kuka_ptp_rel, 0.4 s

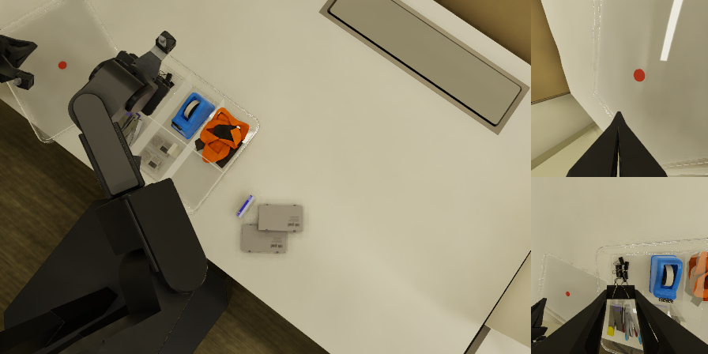R joints -51 -8 62 -67 -56 -62 61, 517 117 121, 33 25 -91, -2 -96 -27, 39. L joints 7 -53 -21 92 -26 -35 -17, 431 412 53, 70 1 -71, -71 0 -70, 0. Camera 432 -232 832, 10 7 -99, 60 -80 0

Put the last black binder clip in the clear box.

R: PTP_REL {A1 2.07, A2 -2.86, A3 -1.97, A4 4.51, A5 -0.90, A6 2.94, A7 -4.07}
R: GRIP(28.4)
